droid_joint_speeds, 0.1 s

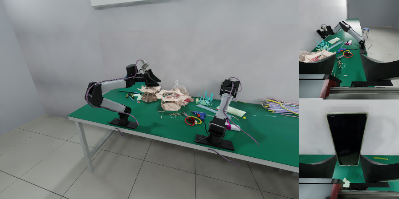R joints -17 145 111 25 -17 -2, 686 -472 104, 99 0 -15, 0 -100 -1, 79. L joints -23 37 33 14 59 -8, 140 89 312, 12 -99 10, -99 -12 -2, 87. Camera -706 -138 563, 86 30 -40, 33 -95 0

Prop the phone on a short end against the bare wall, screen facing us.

[0.00, 0.13, -0.08, 0.24, 0.02, 0.02, 0.57, 0.02, 0.03, 0.00, 0.06, 0.07, -0.03, 0.00]
